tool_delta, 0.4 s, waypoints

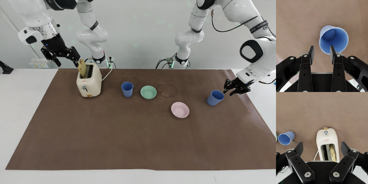R -339 428 467, 3 100 2, -100 3 8, 88. L 581 644 463, -8 99 6, -91 -10 40, 38. Camera 788, 1 81 59, 100 -1 0

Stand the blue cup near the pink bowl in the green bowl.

L502494558499502503499
